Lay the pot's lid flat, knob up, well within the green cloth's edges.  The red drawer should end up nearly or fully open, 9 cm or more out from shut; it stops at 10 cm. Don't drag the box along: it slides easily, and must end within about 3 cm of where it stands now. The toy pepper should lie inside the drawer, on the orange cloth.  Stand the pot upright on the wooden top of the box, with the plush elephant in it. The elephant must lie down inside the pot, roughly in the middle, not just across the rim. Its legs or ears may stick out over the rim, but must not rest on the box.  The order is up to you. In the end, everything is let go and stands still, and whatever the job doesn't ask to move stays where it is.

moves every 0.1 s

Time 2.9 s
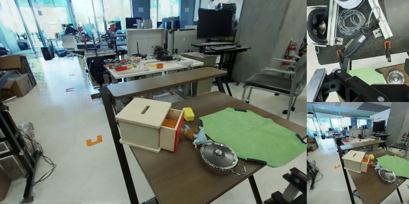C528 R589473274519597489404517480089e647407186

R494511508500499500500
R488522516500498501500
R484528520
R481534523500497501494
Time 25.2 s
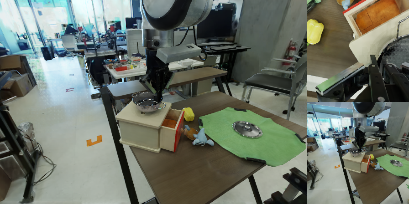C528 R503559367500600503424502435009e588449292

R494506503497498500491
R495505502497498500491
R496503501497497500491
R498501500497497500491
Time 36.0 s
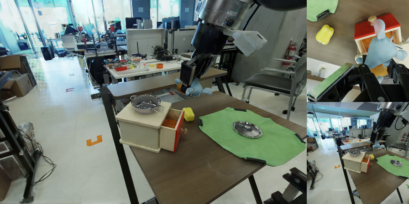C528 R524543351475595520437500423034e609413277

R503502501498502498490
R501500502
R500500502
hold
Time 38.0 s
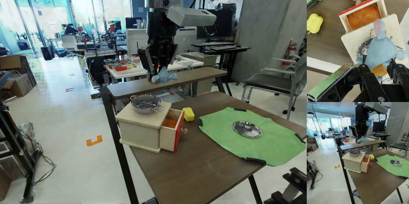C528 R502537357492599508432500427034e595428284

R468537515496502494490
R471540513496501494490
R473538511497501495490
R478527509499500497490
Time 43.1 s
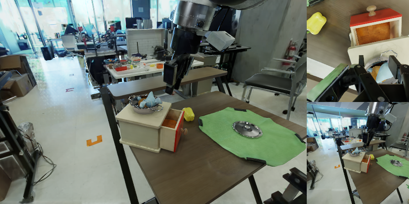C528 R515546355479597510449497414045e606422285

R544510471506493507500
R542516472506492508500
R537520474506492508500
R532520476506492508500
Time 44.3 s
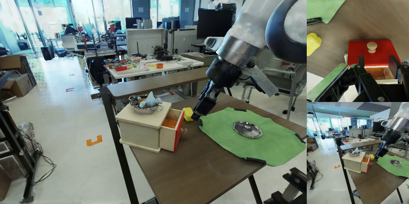C528 R531562346464592513463498407045e616424290

R502508496504497504500
R503506495503497503500
R503504496503498502500
R503500496503498502500
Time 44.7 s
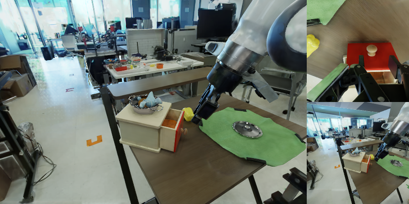C528 R531565346462592512464498407045e616426292

R501498497503498502500
R502497497503499502500
R502497497503499502500
R502499496
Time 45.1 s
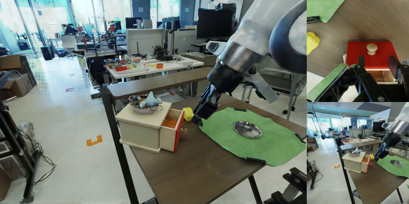C528 R531564346461591514466499406045e616426292

R503499496
R502499498
R501499499
R501498500
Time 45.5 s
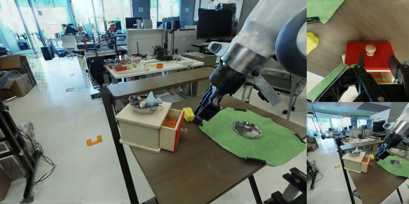C528 R531565345460591514466500406045e617426292

R501498501
hold
hold
hold
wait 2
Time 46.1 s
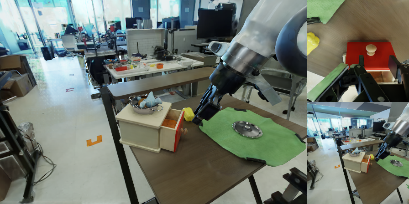C528 R531564345460590514466500406045e617426292

hold
hold
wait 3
R494514502
R488527505
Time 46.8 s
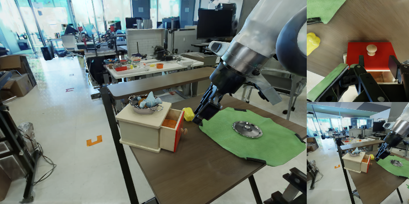C528 R532565345461591515465500406045e616426292

R482536507
R476542510
R475539512
R477536512
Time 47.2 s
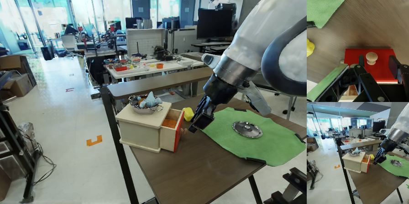C528 R529573345462592514466500406045e611431294

R480529512
R483524511
R486519509
R488516508
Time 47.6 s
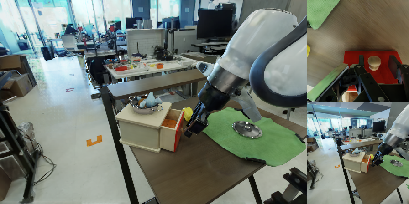C528 R527578347462592514466500406045e608436296

R490513506
R491512505
R491510504
R492510504
R492509504
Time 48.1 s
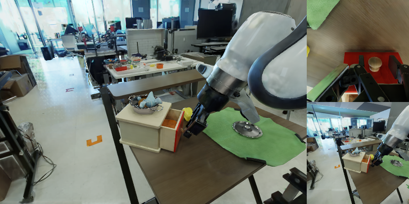C528 R526579347462591514466500406045e608437297

R492509504
R493509503
R495507502
R497504501500500501460
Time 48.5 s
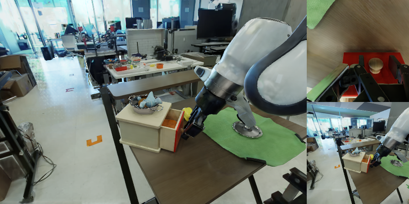C528 R524581347460591514466500406044e607440298

R499501501500500500460
R501499501500500500460
R501497500500500500469
R502497499500500500476
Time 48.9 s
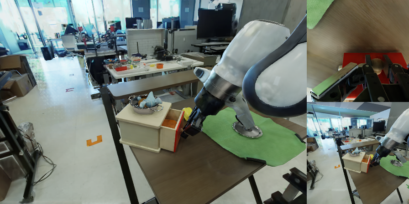C528 R524581348460591514466500406024e607440298

R502498499500500500476
R508497496500500500476
R515497494
R521497491
R525497490
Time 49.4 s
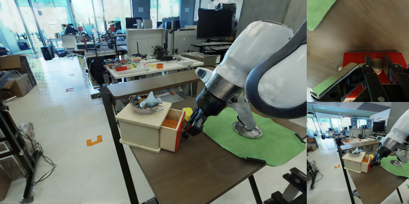C528 R525582347460590515465500406024e607440298

R527496489
R525496490
R522496491
R520496492
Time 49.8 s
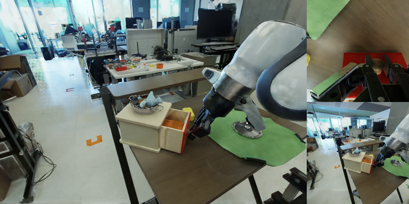C528 R530582346460590515465500406024e609439298

R520496492
R520496492
R519496492
R516496493
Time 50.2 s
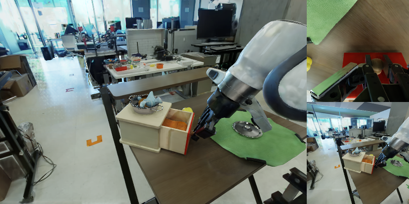C528 R532582345460590515465500406024e611438298

R514496494
R512496495
R511496495
R510496496
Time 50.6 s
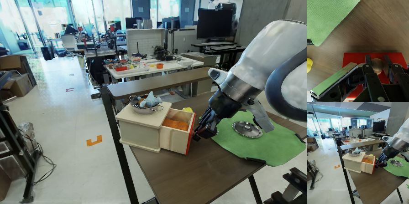C528 R533582344460590515465500406024e611438298

R510496496
R509496496
R506496497
R502496498
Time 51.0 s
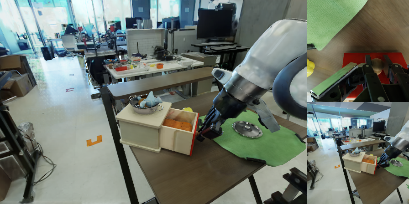C528 R536581344460591514466500406024e613437298

R498496499
R496496499
R496497499
R496497499
R496497499
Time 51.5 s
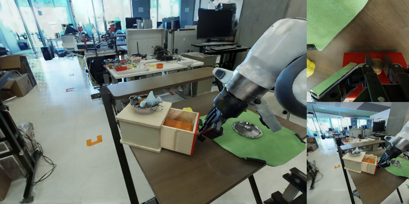C528 R536581344460591514465500406024e613436298

R496498500
R496498500
R497499500
R498500500
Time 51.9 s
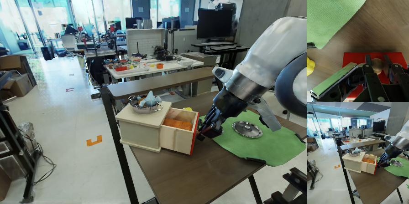C528 R536580343460590514465500406024e613436298

hold
hold
hold
R499501500500499499522
R499501500500499499522
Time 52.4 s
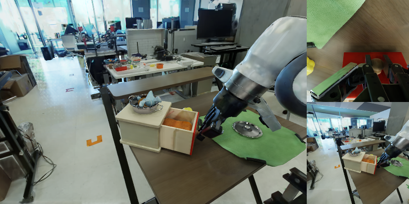C528 R535580343460590515465500406028e613436298

R499501500500499499522
R501502500500500499514
R515488493
R527471486
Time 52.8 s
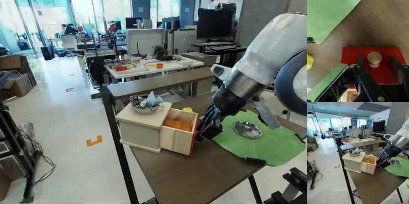C528 R535578343460590515466500406046e613434297

R532460484499503499500
R533454484498505499500
R528460492497512497500
R521467501495518495500
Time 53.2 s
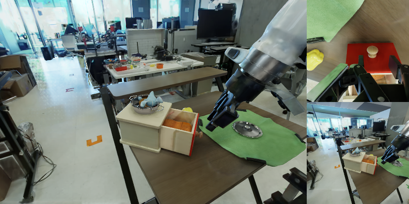C528 R542567342462591516460500408046e618424291

R512474516494522495507
R505479529494524494507
R502486528496519496505
R497490535497518496500
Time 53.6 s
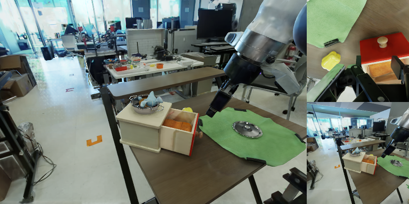C528 R543559348470593519442498418053e615417284

R495495540497517497500
R494497547496517497500
R495500537497513498500
R493504539496514498506
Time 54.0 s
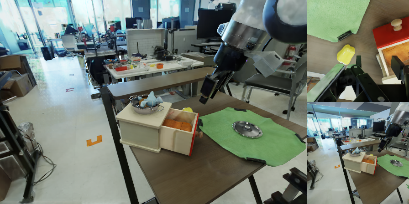C528 R542555359476595521431499428054e611417283

R492510542496517498506
R490514541495517498505
R487519545495518498500
R485524547495519497500
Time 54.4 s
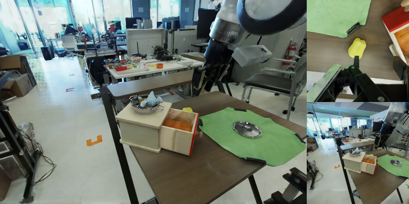C528 R540553369483596521420499441059e606421284

R486526543496517497500
R487532538496518497506
R489535531495518498506
R492536527495517498505
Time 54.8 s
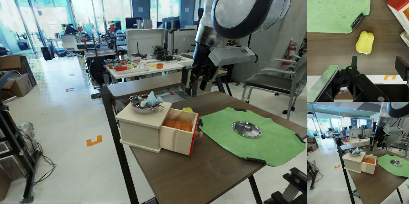C528 R537557378490597521410500456065e600428287

R494531521497512499500
R496530515497510499500
R498530510497509499500
R500529507497509498500
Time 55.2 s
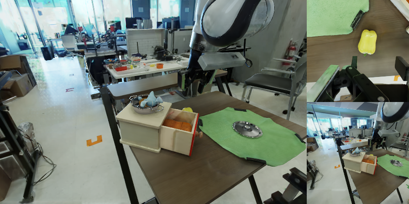C528 R536561381494598520406501465065e596433289

R500528506497508499500
R500527505497508499500
R500527505497507499500
R501526505498507499500
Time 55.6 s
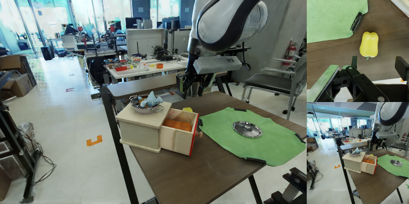C528 R536565382496598519404502472065e594436289

R500524504498506499500
R500522503498504499500
R500519503498502500500
R501518503
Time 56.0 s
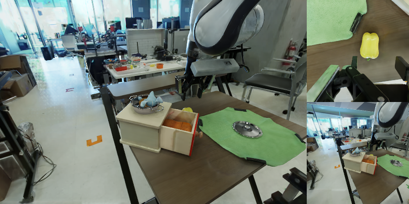C528 R535566382497598518403502475065e593438290

R502517503
R502517502
R501515502
R500511502
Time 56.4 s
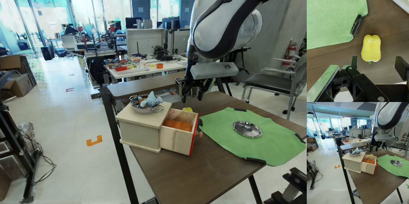C528 R536570382498599517403502477065e592440290

R499505502
hold
R499497500
R500497499
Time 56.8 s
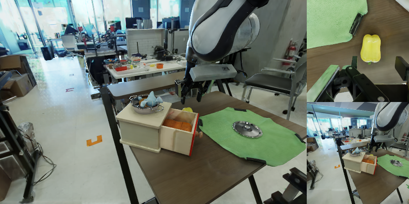C528 R536571383497598517403501476065e591442291

R501498498
R502498498
R502499498
R502499498
R502499498
R501499498
R501499498
R500512504501501500500
R498526509501501501500
R497527510
R494535514502501502500
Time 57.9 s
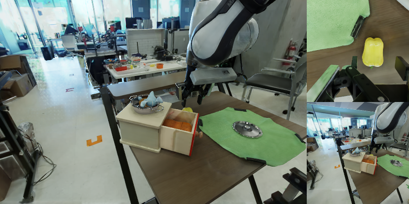C528 R537575383498599516403502476065e591444292

R492539518503501503500
R491537520504501503500
R492535519504500503500
R492528518503500503500
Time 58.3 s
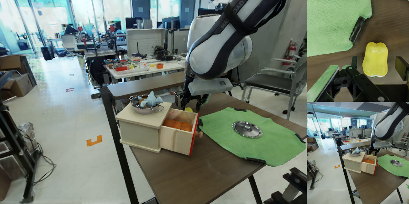C528 R536584384498599516403502476065e590451294

R493522516503500503500
R493516515503501503500
R495513513503501503500
R496510511503501503500
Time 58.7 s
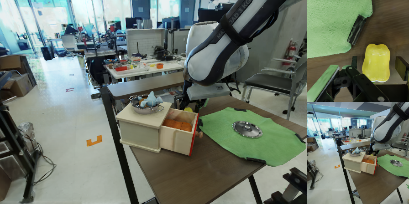C528 R536587386498599517403503476065e589455295

R496508509503501503500
R496507508503501503500
R497506508503501503500
R497506507503501503500
R497506507502501503500
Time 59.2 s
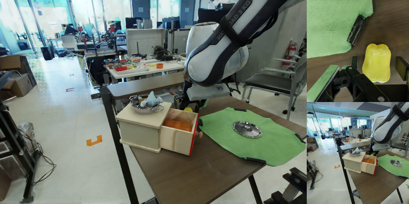C528 R536588386498599517403502476065e589456295

R497506506502501503460
R498507506502501503460
R498506505502500503460
R498506504502500503460
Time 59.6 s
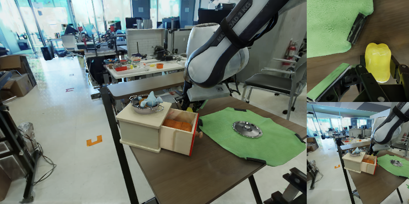C528 R536588387497598518403502476040e589456295

R498504503501500502460
R499505501501500502462
R502486493500498502462
R505468485500497501462
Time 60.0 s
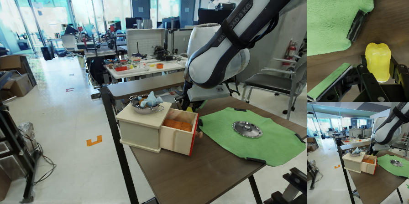C528 R535588387496598519403501476038e590455295

R506446475500492501490
R506426467500488500490
R507436469499490500490
R504436461499488499490
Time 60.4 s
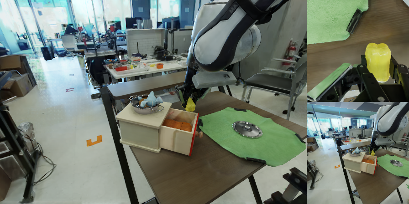C528 R534573384492598520405499468038e592443292

R501439453499485499490
R495450447499484498490
R491459444499484498490
R491468446500485498490
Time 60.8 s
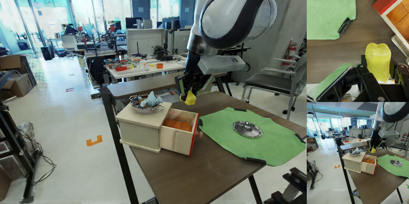C528 R530561372489598518410498456038e595430286

R489478449500487498490
R488484454501490498490
R488488459501491498490
R490489465502493499490
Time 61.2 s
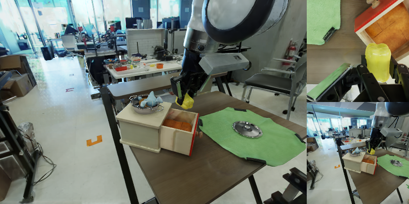C528 R524558360487598516415497447038e596425282

R493492472502493499490
R496494478502493499490
R498496483502494498490
R499496486502494498490
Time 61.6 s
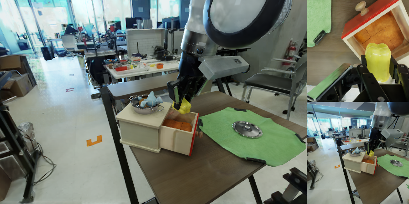C528 R522559354486598516418497443038e595424280

R498496487502494499490
R498496488502494499490
R498496488501494499490
R498497489501494499490
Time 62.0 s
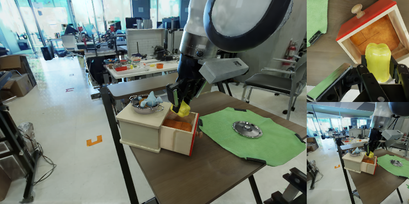C528 R520560352485598515420497440038e594424280

R499496491501495499490
R500495494502497499490
R502495496502498499490
R502495497
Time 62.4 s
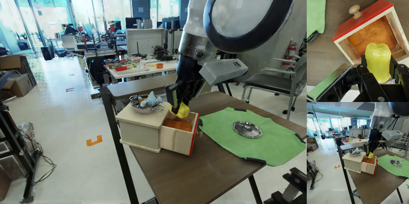C528 R519560351485598515422497438038e594424280

R502495496
R502495497
R502495497
R503494497
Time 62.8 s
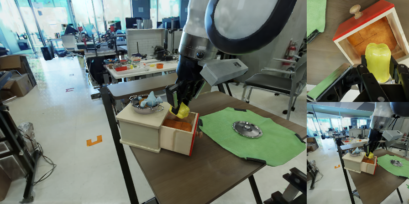C528 R519560350485598516423498436038e594424280

R502495497
R502496498
R502498499
R502500501
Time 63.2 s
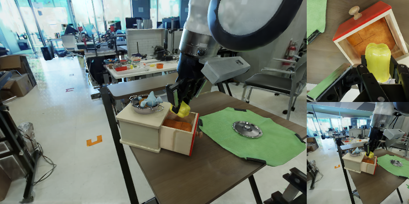C528 R520559349485598516423499437038e595423279

R502501501
R501501502
hold
hold
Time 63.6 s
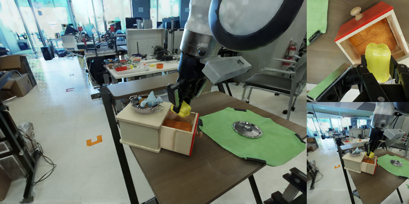C528 R520559350485598516422499437038e594423279

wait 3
R498515502499501499490
R497529504499502498490
R496538505
R493543506
R491538508
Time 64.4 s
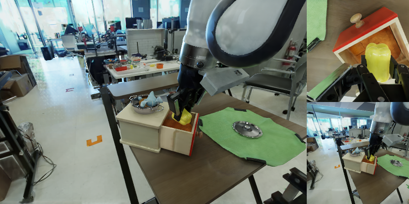C528 R521567349488598515421500438038e592427280

R492532508
R493524508
R494518507
R494512506
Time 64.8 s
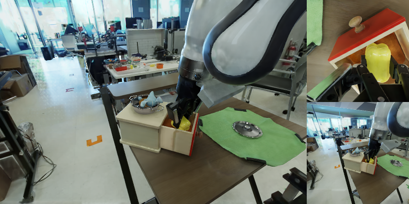C528 R521573349488598515421500438038e590431282

R495508505
R495506505
R496506504
R496506504500500501520
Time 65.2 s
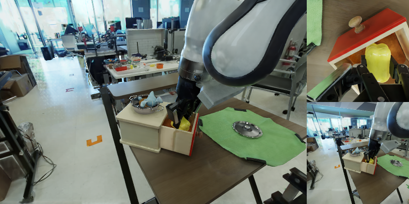C528 R521573349488598515421500438038e589431282

R496506503500500501520
R497506503500500501520
R497506503500500501513
R502486496
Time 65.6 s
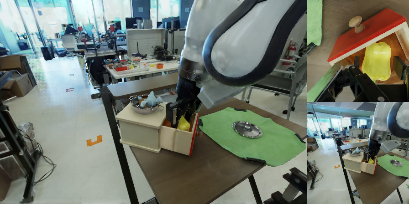C528 R521573349488598515421500438058e590430282

R508466490
R510442487500500500509
R513423484500500500509
R510416486499500499520
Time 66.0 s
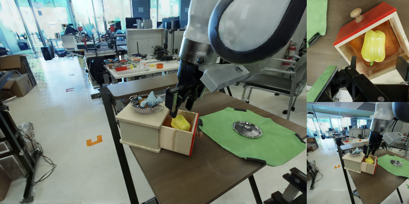C528 R520559350486597518422501438068e593423278

R508416489497500499513
R508441489496501499511
R508468489496500499500
R508491488496500499500
